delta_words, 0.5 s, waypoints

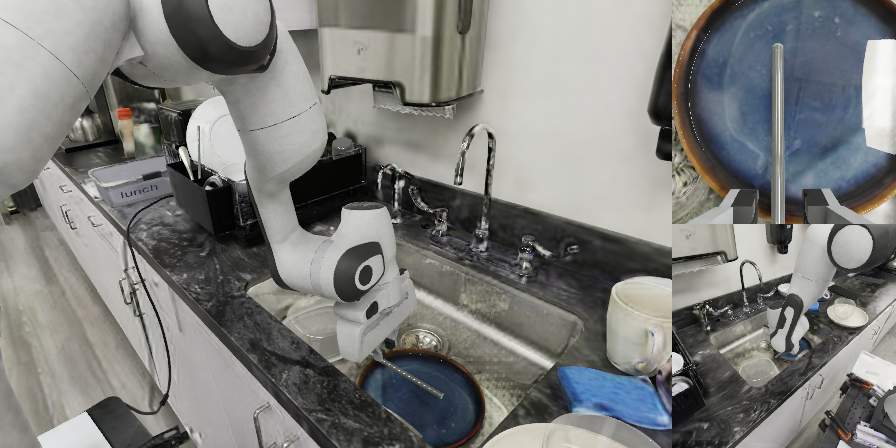R 69 557 615, 12 99 -10, -63 0 -77, 24. Camera 617, -2 43 90, 100 4 0

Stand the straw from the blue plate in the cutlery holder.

R right 6 down 36 near 2 ccw 1 open 2
